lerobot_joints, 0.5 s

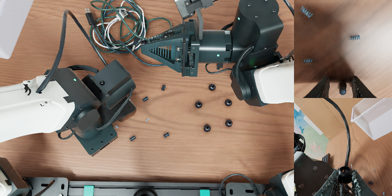R joints 21 95 27 60 -69 28, 252 1 188, 3 100 -4, 81 -5 -58, 14. L joints -47 84 33 -40 1 3, 132 113 16, -1 1 -100, -77 -64 0, 26. Camera -8 -9 685, 32 2 -95, 3 -100 -1
{"right_j1.pos": 20.6, "right_j2.pos": 95.4, "right_j3.pos": 27.5, "right_j4.pos": 59.7, "right_j5.pos": -69.1, "right_j6.pos": 27.8, "right_grip.pos": 15, "left_j1.pos": -47.5, "left_j2.pos": 84.3, "left_j3.pos": 33.4, "left_j4.pos": -39.8, "left_j5.pos": 0.7, "left_j6.pos": 3.3, "left_grip.pos": 28}

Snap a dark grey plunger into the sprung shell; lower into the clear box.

{"right_j1.pos": 20.6, "right_j2.pos": 95.4, "right_j3.pos": 27.5, "right_j4.pos": 59.7, "right_j5.pos": -69.1, "right_j6.pos": 27.8, "right_grip.pos": 7, "left_j1.pos": -47.8, "left_j2.pos": 85.1, "left_j3.pos": 33.0, "left_j4.pos": -38.8, "left_j5.pos": 0.9, "left_j6.pos": 3.6, "left_grip.pos": 21}
